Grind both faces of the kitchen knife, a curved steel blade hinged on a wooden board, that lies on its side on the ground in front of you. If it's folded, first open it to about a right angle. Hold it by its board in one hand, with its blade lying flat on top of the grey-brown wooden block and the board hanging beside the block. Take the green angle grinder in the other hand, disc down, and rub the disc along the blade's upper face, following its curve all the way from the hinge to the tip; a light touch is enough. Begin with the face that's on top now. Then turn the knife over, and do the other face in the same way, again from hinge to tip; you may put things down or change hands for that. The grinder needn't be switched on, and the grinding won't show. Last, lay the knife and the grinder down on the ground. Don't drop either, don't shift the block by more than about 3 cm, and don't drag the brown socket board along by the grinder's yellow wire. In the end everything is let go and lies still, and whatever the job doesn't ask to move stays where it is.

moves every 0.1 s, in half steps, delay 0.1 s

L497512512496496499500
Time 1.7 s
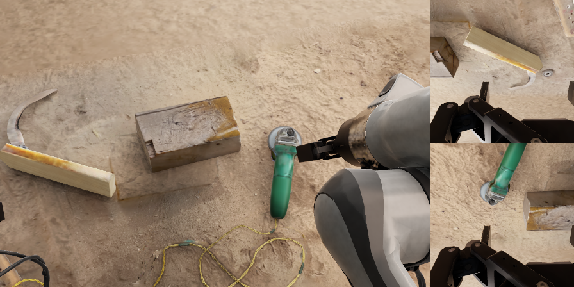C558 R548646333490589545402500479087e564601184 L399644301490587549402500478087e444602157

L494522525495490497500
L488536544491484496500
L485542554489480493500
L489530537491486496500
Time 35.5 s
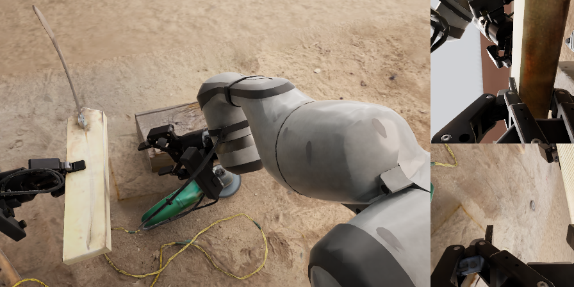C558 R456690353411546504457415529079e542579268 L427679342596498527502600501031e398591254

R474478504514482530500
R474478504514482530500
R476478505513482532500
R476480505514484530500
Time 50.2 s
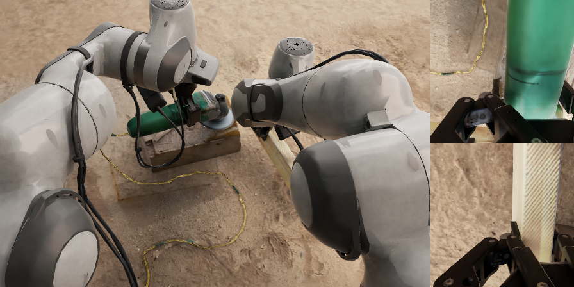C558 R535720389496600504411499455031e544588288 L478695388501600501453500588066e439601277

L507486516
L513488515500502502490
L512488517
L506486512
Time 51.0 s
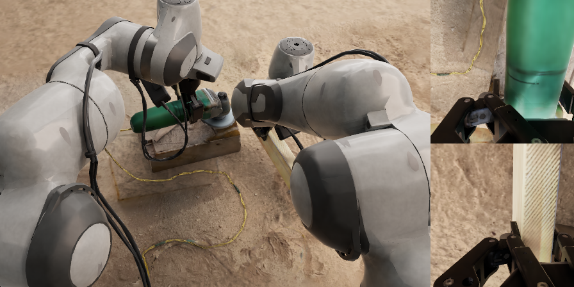C558 R535720389496600504411499455031e544588288 L479696391499600499454500589066e440605280

L502486500
L502494500
hold
hold
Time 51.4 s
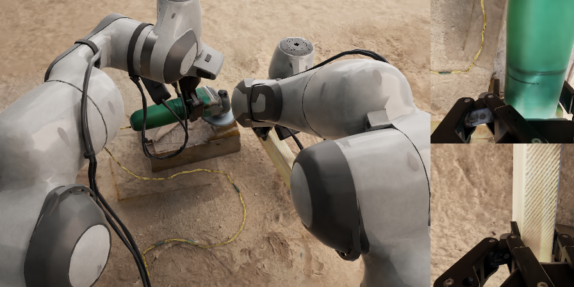C558 R535720389496600504411499455031e544588288 L480694391499600500454500589066e440604280

hold
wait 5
L505512497
L511526496
L515534495500498500490
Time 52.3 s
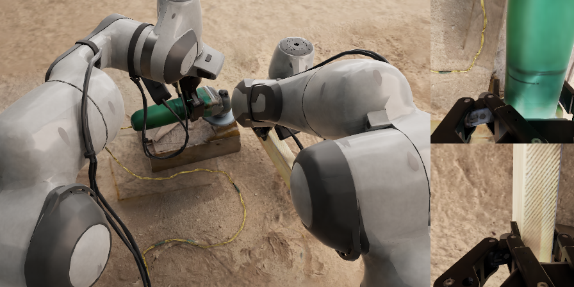C558 R535720389496600504411499455031e544588288 L480695391499600500455500589065e441605280

L515534495
L509522496499498506490
L505516497498498510490
L500510500495498511490
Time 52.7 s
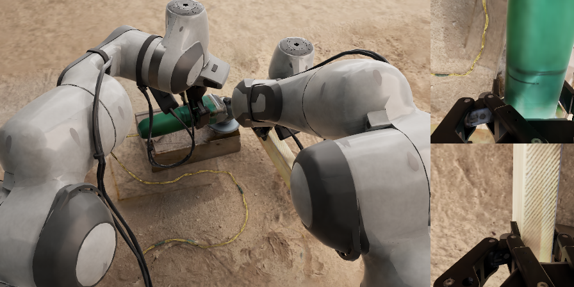C558 R535720389496600504411499455031e544588288 L483701390498600499454500589065e442607281

L498504500493498513490
L494504499493500511490
L496504499496500509490
L478502507498500508490
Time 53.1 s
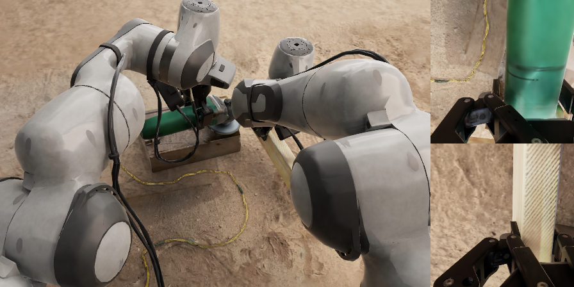C558 R535720389497600504411499455031e544588288 L483702390492600495453500588066e445611284

L459498517495500511490
L444496522495500513490
L446494522495500511490
L452494513496498509490
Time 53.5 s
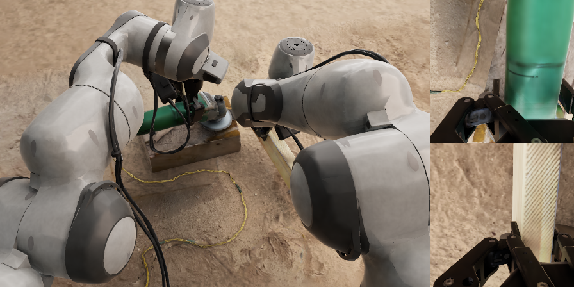C558 R535720389497600504411499455031e544588288 L476701393486599493453500588066e445615286

L449492509495498511490
L444492501495496511490
L446492496495492511490
L449492482493486511490
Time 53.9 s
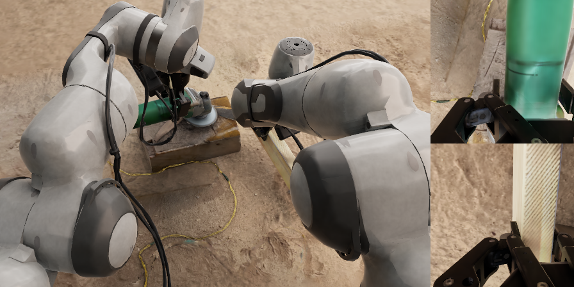C558 R535720389497600504411499455031e544588288 L465700395480597489451500587065e444618288

L451492474493484513490
L455492465493484511490
L456494461496484509490
L457496457496484507490
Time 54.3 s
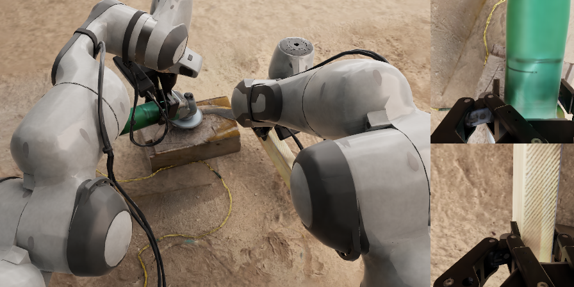C558 R535720389496600504411499455031e544588288 L457699391476596484442500582065e443616288

L459498458496484507490
L467498455496484507490
L470498452496484507490
L471498448497486505490
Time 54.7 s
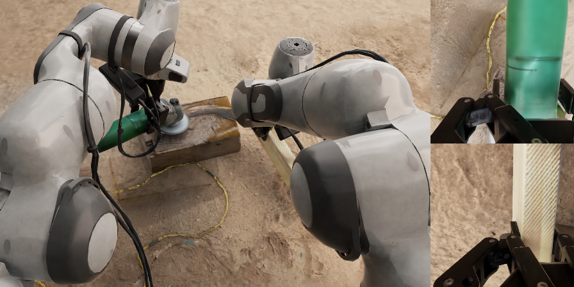C558 R535720389496600504411499455031e544588288 L449698382475594478432499573065e440608283

L471498446497486505490
L473498447495484505490
L478498446494484507490
L480496446495486505490
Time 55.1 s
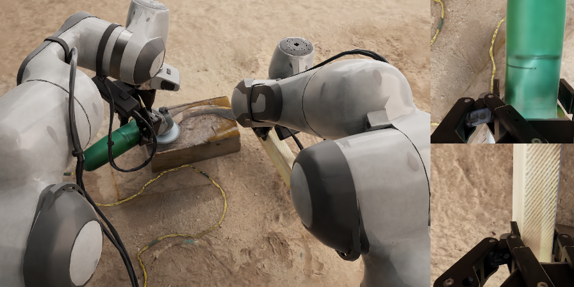C558 R535720389496600504411499455031e544588288 L445698373475593473425499566065e438602278

L479496442495486505490
L479496442495484505490
L480498444497486505490
L489498467497492503490
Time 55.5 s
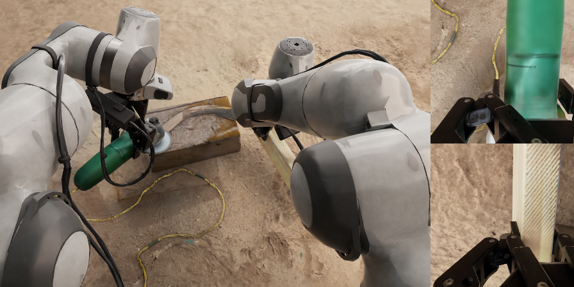C558 R535720389497600504411499455031e544588288 L441697362476591467418499557065e437596273

L491498467497492503490
L491498467497490503490
L489496460495490505490
L490496473497496503490
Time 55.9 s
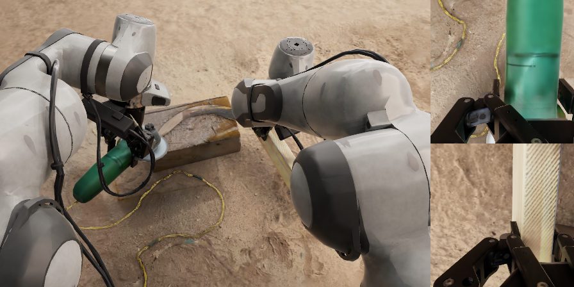C558 R535720389497600504411499455031e544588288 L440697356477591464414498551065e436593269

L492498480497496503490
L492498480497496503490
L491496475497494503490
L491496475498494501490
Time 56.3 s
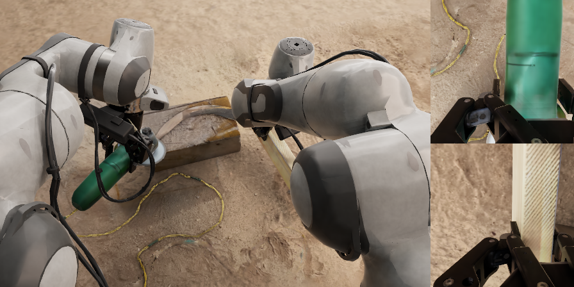C558 R535720389497600504411499455031e544588288 L440697352477590463413498549065e436592268

L493496478496496501490
L492498480497496503490
L494496482
L495496487
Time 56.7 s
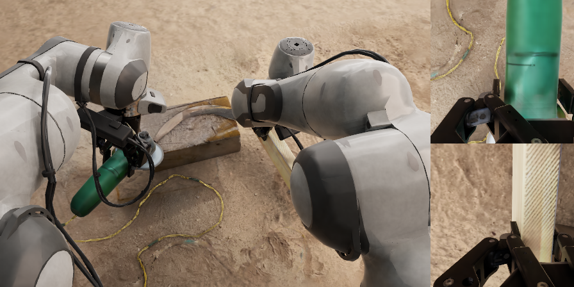C558 R535720389497600504411499455031e544588288 L439697349478589461411498546065e436591266

L496496493
L495498495
L495498495
L495498495
L495496495
L495496495
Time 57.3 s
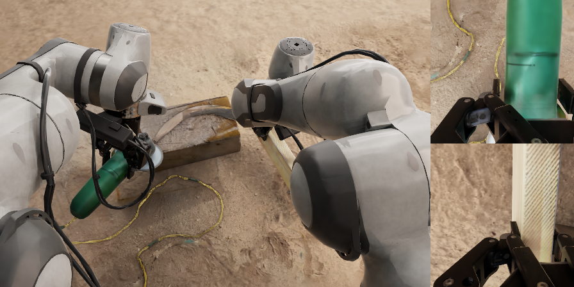C558 R535720389497600504411499455031e544588288 L439697348478589461411498546065e436590265

L497498497
hold
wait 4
L481482494
L460466489500498500490
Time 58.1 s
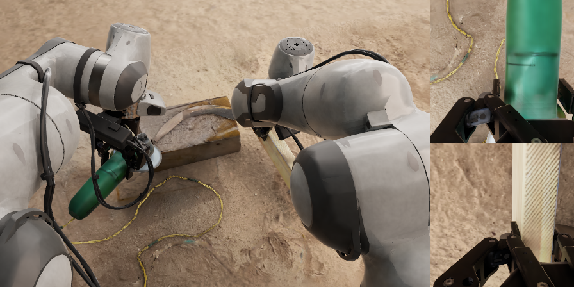C558 R535720389497600504411499455031e544588288 L438696348477589461411497546065e435589264

R502472500 L442470495512490494490
R504442501 L439490508521484490490
R534442504 L457516517525484489490
R563468504499502496490 L474522515520486492490
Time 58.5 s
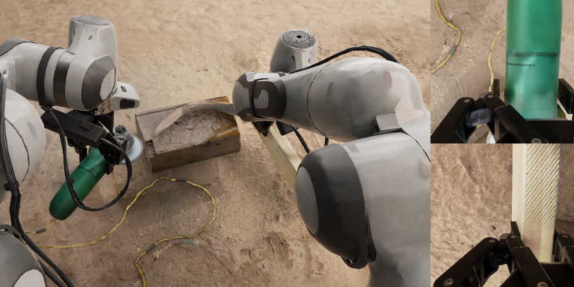C558 R536712389496600505411498455031e545586285 L427692348483593468407496538065e432585258

R580494510 L486518517520486492490
R571498514499502496490 L479522518520486492490
R564492515 L470532516518486494490
R571500512497502497490 L474540516518486494490
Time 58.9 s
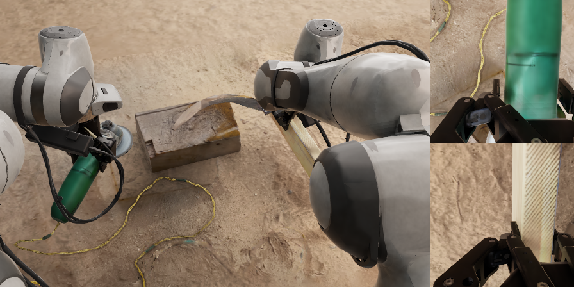C558 R551709391498600504410500457031e549585284 L422696351490597479404496528065e430583255

R549504509 L489526512513492495490
R547502511 L491534512512494494490
R553500510500502498490 L488550507509494496490
R577500512 L483570512511492496490
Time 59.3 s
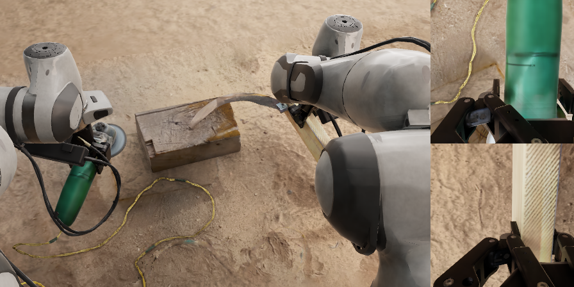C558 R560710392499600503410501457031e551586286 L419702353494599486403497522065e428583255

R554500508 L488552509509494498490
R541500509498502500490 L494538509507496497490
R551500512 L494538507507496497490
R577502514497502497490 L490560506509496498490
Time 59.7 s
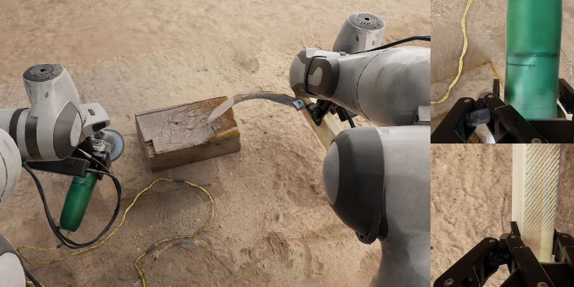C558 R573710394500600503409502459031e554588289 L416714354496600491402498518065e427586259

R555502509 L493550504507498497490
R543500510499502498490 L497532505
R551498512 L499522506504498499490
R579500512499504498490 L495536505
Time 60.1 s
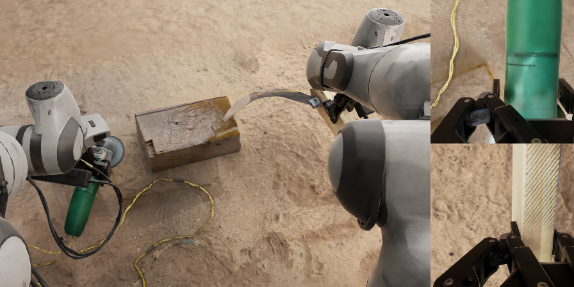C558 R585710396502600502408502461031e556590292 L415723355497600494401498517065e426589263

R555502509 L495536503
R540512511497504497490 L497524503
R544522512497506495490 L499514506
R571532512496508493490 L499520504
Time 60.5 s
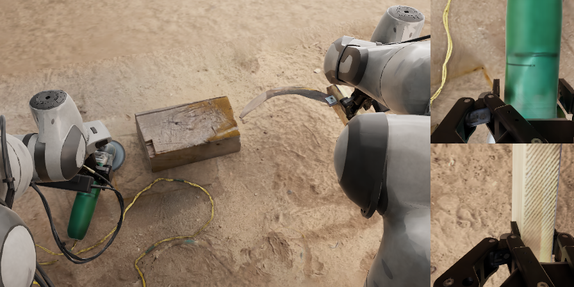C558 R597711398503600500407503464031e559593295 L414729355497600494401498516065e425591266

R552546508494512488490 L499526504
R516552504493514488490 L499520504
R493552503494512488490 L499510504
R503532505497506493490 L499504504
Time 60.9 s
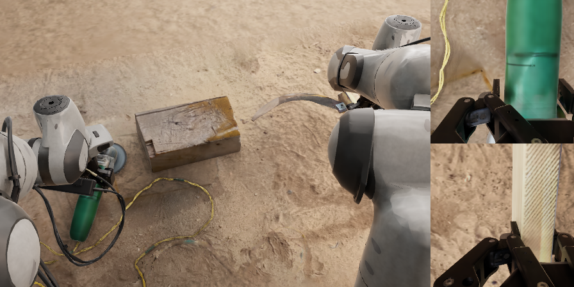C558 R604721399509599496404508472031e560600302 L414734355497600494401498516065e425593269

R514520501497504495490 L499502504
R508518500
R502524500499502496490
R501522502
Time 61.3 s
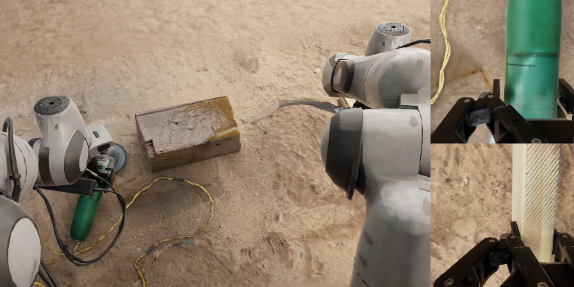C558 R605726399512599494404510475031e559603305 L414734355497600494401498516065e425593269

R504514501499502496490
R504512499
R504514501
R502516500
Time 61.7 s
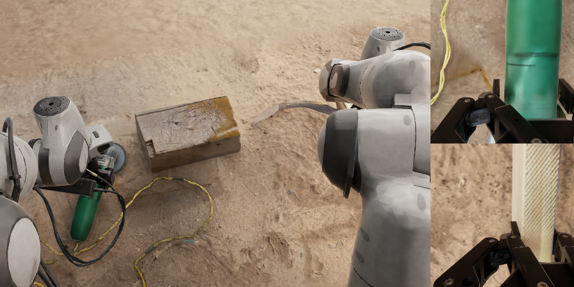C558 R605729399513599493404511476031e559605307 L414734355497600495401498516065e425593269

R504512501
R502506500
hold
hold
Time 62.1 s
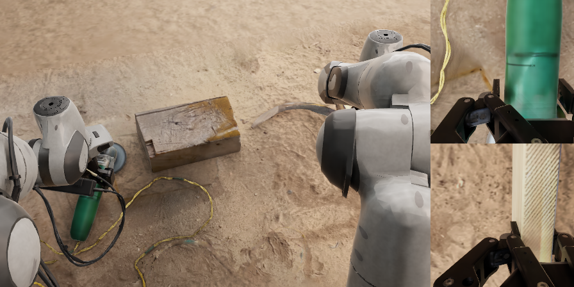C558 R605731399513599493404511476031e559605307 L414734355497600495401498516065e425593269

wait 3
R501500502500500500540 L500500498500498498522
R501500502500500500540 L500498500500498498522
R500498502500500500540 L500498500500500500522
R499502496500500500531 L501508494498500500516
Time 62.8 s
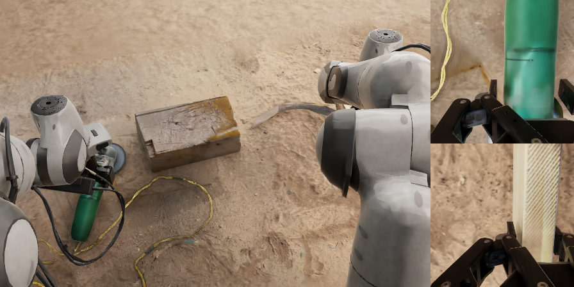C558 R605731400514599494404512476043e559606307 L414732356497600496401498515075e425592268

R499502496500500500523 L501518494498500500508
R499502496500500500514 L498510500
R497484497498500501508 L500482500
R494466499 L502464500
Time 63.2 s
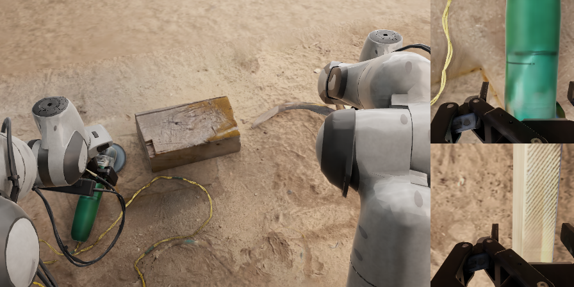C558 R605731399513599493404512476071e559605307 L414734356498600496401498515087e425592268

R493440503500500500507 L502442500
R491430502500500500505 L504432501
R489422502500500500509 L504422501
R489418502498500500505 L504418501
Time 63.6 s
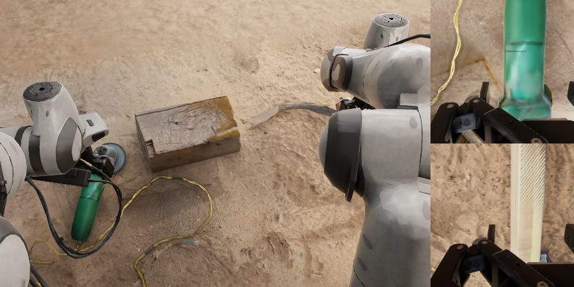C558 R603718400513599494404511476078e558601303 L414721356497600496401498515087e426588262

R489416504498500500510 L504416501
R487416503498500500505 L504418501
R494452501500500500505 L504454499
R499488498 L502488499
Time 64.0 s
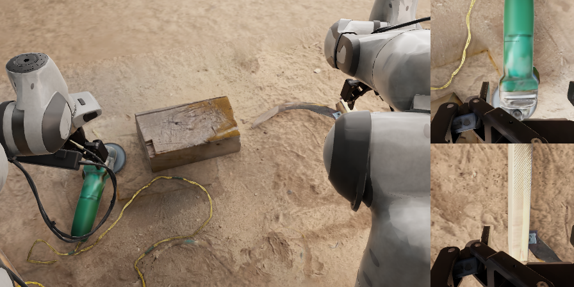C558 R601701401513599493404511476088e557596298 L414704357497600496401498515087e427583255

R504512499 L500512500
R501506502 L500508502
hold
hold
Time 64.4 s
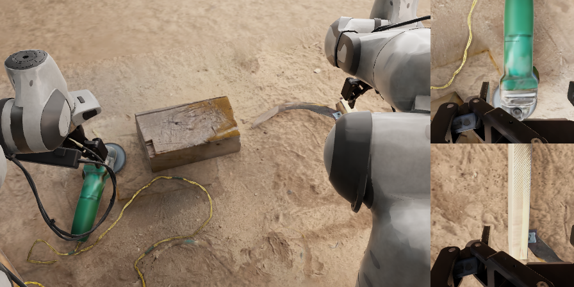C558 R601701401513599493404511476087e557595298 L415704357497600495401498515087e427583254

hold
hold
hold
hold
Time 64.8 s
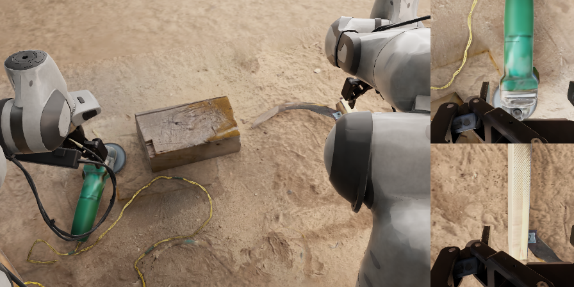C558 R601701401513599493404511476087e557595298 L415704357498600495401498515087e427583254

hold
hold
hold
hold
